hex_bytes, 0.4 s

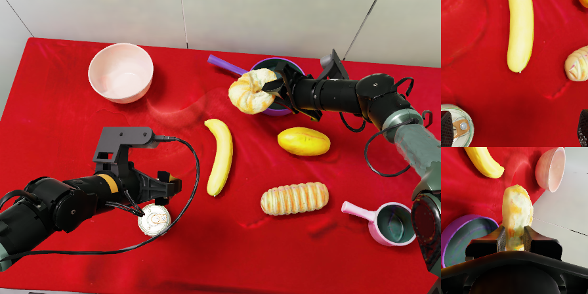R 107 707 392, -68 62 40, -56 -78 26, 22. L -117 677 187, 46 84 29, 89 -42 -18, 83. Camera 863, 0 93 36, 100 0 0

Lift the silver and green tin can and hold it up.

5C97678507F1726924D397AC7BD82C8748859BB2A7
